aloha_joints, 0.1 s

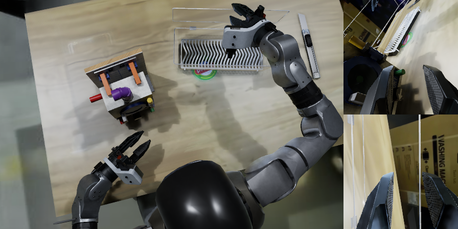R joints -17 -68 -6 -8 -6 17 38, 370 -291 167, 88 8 -47, 47 -27 84, 29. L joints -2 51 -19 -11 0 -39 -33, 202 43 89, 31 -94 -15, -71 -12 -70, 31. Camera 100 19 931, 15 -8 -99, -46 -89 0
[-0.029, 0.890, -0.323, -0.195, 0.007, -0.689, -0.571, 0.38, -0.293, -1.190, -0.099, -0.138, -0.109, 0.299, 0.667, 0.35]

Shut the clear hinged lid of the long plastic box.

[-0.029, 0.890, -0.323, -0.195, 0.007, -0.689, -0.571, 0.38, 0.019, -1.111, -0.215, -0.477, -0.204, 0.411, 0.517, 0.27]
